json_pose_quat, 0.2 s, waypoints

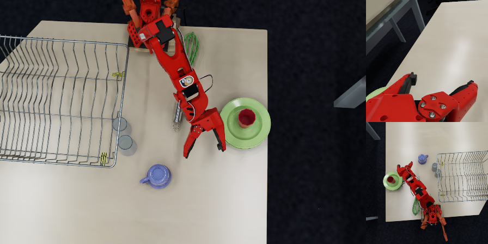R 267 188 91, 68 53 -50, 48 -84 -25, 68. Camera 468 140 1262, -22 -2 -98, -13 99 1
{"arm": {"position": [0.267, 0.188, 0.091], "rotation": [0.229, -0.850, -0.161, -0.446], "gripper": 0.068}}

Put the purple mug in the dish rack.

{"arm": {"position": [0.309, 0.129, 0.086], "rotation": [0.192, -0.896, -0.033, -0.400], "gripper": 0.078}}
